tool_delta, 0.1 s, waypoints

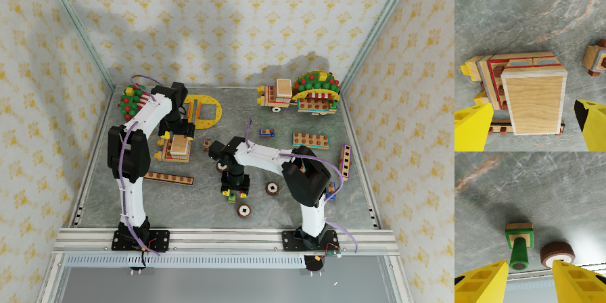R 36 898 325, 0 96 -29, 99 -5 -14, 43. L -189 852 550, 1 100 0, 100 -1 -7, 82. Camera 954, 1 87 49, 100 -1 0

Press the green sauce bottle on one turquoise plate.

R504489519504502497499 L500500500499500500501
